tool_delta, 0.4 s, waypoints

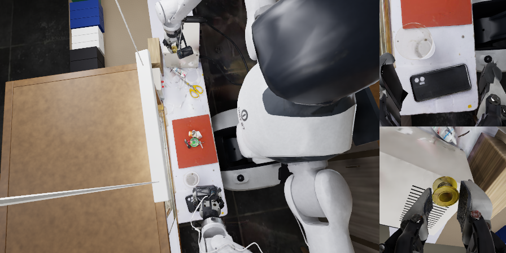R -78 896 621, -1 100 -1, -90 -1 -43, 30. L 69 885 -53, -6 73 68, 100 0 9, 90. Camera 1094, 0 97 24, 100 0 0

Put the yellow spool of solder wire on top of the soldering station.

R453493519502499506470 L500500500500500500499
